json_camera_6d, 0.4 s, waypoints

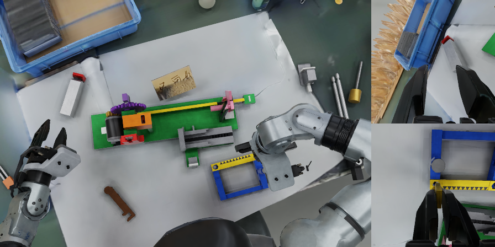R 165 71 759, 5 33 94, -96 26 -4, 6. L -278 11 727, 9 -84 53, 56 48 67, 33. Camera 824, 0 -18 -98
{"right": {"position": [0.165, 0.071, 0.759], "rotation": [0.261, 0.906, -0.335, -0.964, 0.263, -0.040], "gripper": 0.006}, "left": {"position": [-0.278, 0.011, 0.727], "rotation": [0.824, -0.233, -0.516, 0.558, 0.483, 0.674], "gripper": 0.033}}

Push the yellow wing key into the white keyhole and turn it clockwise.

{"right": {"position": [0.167, 0.070, 0.763], "rotation": [0.256, 0.909, -0.330, -0.965, 0.260, -0.033], "gripper": 0.000}, "left": {"position": [-0.278, 0.011, 0.727], "rotation": [0.825, -0.232, -0.515, 0.558, 0.484, 0.675], "gripper": 0.034}}
